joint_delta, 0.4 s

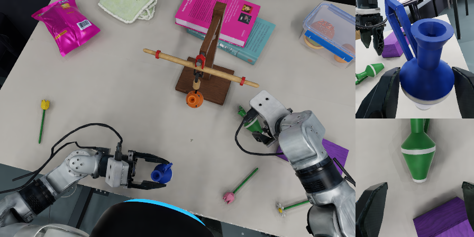R joints -68 -53 46 3 23 72 46, 357 -166 82, 33 18 -93, 77 -62 15, 61. L joints 2 62 -20 -22 -33 -28 -47, 171 45 134, 13 -99 -6, -94 -10 -31, 42. Camera 88 -9 693, 36 9 -93, 25 -97 0

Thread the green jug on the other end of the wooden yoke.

R446553559589472470532501 L500500500500500500500486
